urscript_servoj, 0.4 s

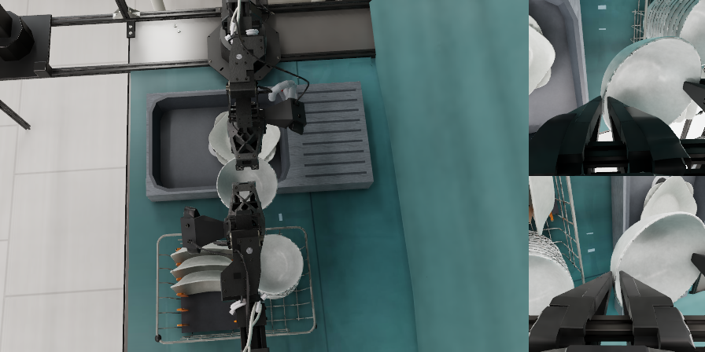R joints 2 -8 9 0 64 -89, -9 -59 256, -1 42 -91, -1 91 42, 3. L joints -1 -4 4 0 71 -90, -2 63 257, 1 -33 -94, -1 -94 33, 3. Camera 14 -285 1275, 2 29 -96, 100 -6 0
servoj([0.0293, -0.1388, 0.1560, -0.0008, 1.1121, -1.5494]) # right
rq_move(242) # right
servoj([-0.0125, -0.0755, 0.0617, 0.0058, 1.2444, -1.5723]) # left
rq_move(243) # left

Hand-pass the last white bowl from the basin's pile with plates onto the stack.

servoj([0.0280, -0.1374, 0.1616, -0.0035, 1.1075, -1.5415]) # right
rq_move(255) # right
servoj([-0.0126, -0.0770, 0.0610, 0.0061, 1.2467, -1.5725]) # left
rq_move(115) # left
